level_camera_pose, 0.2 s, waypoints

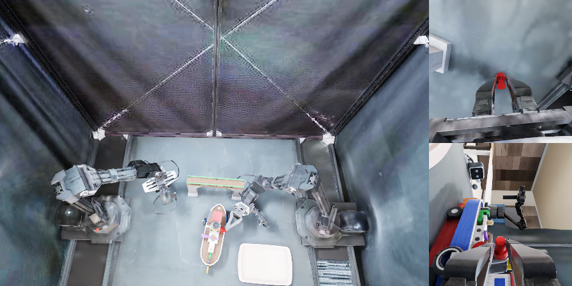R 67 1152 178, -57 -2 -82, 4 -100 0, 14. L -221 1233 371, -1 100 -8, -90 -4 -44, 22. Camera 1251, 1 90 44, 100 -1 0
R517788295443498418504400500014 L445808343499600492410496456022

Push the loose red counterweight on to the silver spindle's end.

R517788295443498418504400500000 L445801343500600492410496456000
